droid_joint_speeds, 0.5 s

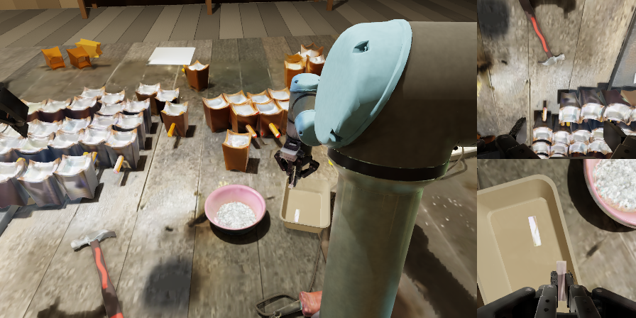R joints 82 -74 110 -126 -90 29, 546 -250 82, 0 0 -100, 59 81 0, 11. L joints 72 -126 112 -102 -83 -15, 375 357 415, 45 -1 -89, 1 100 0, 87. Camera -122 3 713, 78 -10 -62, -13 -99 0

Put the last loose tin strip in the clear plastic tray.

[-0.03, -0.01, 0.05, -0.03, 0.00, -0.01, 1.00, 0.00, 0.00, 0.00, 0.00, 0.00, 0.00, 0.00]
